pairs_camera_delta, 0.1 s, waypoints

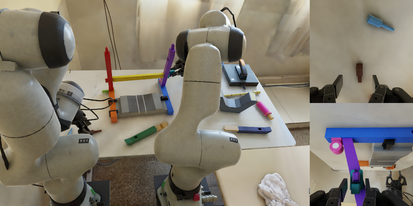R 98 -169 1209, -88 41 21, 19 75 -64, 35. L -310 123 1047, 29 53 80, -36 -71 60, 58. Camera 922, 7 -67 -74

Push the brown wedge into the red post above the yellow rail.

R: position x=+0 y=+0 z=+0 rotation rx=+0.6 ry=+0.4 rz=-0.4 grip=-1 | L: position x=+4 y=+10 z=+18 rotation rx=-0.3 ry=+0.6 rz=+0.2 grip=+1
